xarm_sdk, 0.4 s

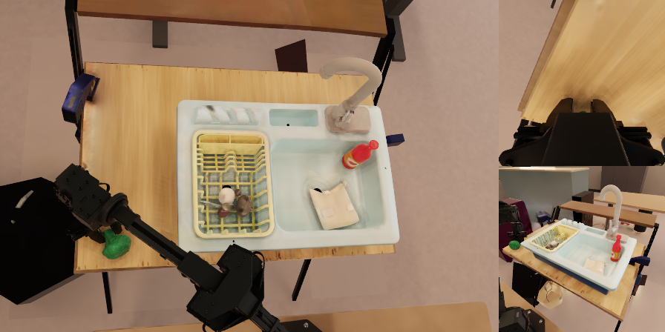R 256 325 16, -34 -20 -92, 45 -89 3, 17. Camera 158 244 775, 25 -22 -94, -10 -97 20
arm.set_servo_cartesian([255.5, 324.6, 16.4, 178.4, 23.2, 26.4])
arm.set_gripper_position(287)

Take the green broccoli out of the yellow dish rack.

arm.set_servo_cartesian([254.7, 324.3, 17.2, 179.1, 23.7, 27.5])
arm.set_gripper_position(595)
